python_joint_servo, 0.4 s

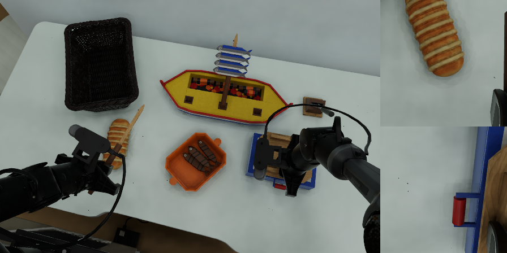R joints 13 119 -63 -1 40 -78, 333 -211 84, 0 -5 -100, 100 2 0, 9. L joints -28 78 -21 29 14 -41, 226 209 161, 42 -11 -90, -25 -97 1, 14. Camera 116 -16 823, 36 8 -93, 23 -97 0
right.servo_j([0.225, 2.082, -1.098, -0.026, 0.692, -1.354])
right.gripper.move(0.009)
left.servo_j([-0.488, 1.355, -0.363, 0.505, 0.248, -0.714])
left.gripper.move(0.014)

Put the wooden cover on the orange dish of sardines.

right.servo_j([0.412, 2.078, -1.154, -0.035, 0.746, -1.470])
right.gripper.move(0.000)
left.gripper.move(0.000)
